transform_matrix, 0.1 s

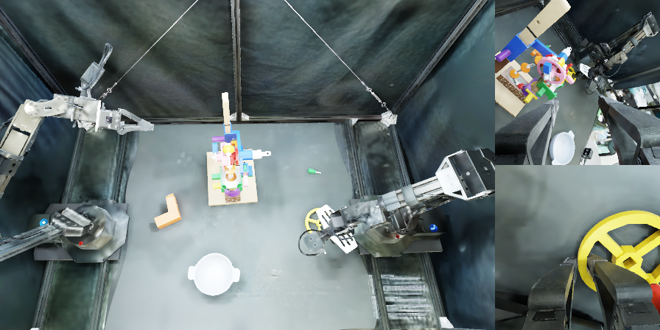R -27 -297 13, 0 0 -100, 87 49 0, 9. L 147 211 420, 10 -91 -41, -55 -40 74, 42. Camera -251 -6 1043, 43 -2 -90, -2 -100 2
right matrix: -0.493 0.870 0.001 -0.027 0.870 0.493 0.004 -0.297 0.003 0.003 -1.000 0.013; gripper: 0.009
left matrix: 0.830 -0.548 0.103 0.147 -0.150 -0.397 -0.905 0.211 0.537 0.736 -0.412 0.420; gripper: 0.042

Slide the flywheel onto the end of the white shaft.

right matrix: -0.493 0.870 0.001 -0.028 0.870 0.493 -0.002 -0.298 -0.002 0.000 -1.000 0.016; gripper: 0.000
left matrix: 0.830 -0.549 0.103 0.147 -0.150 -0.398 -0.905 0.211 0.538 0.735 -0.413 0.420; gripper: 0.043
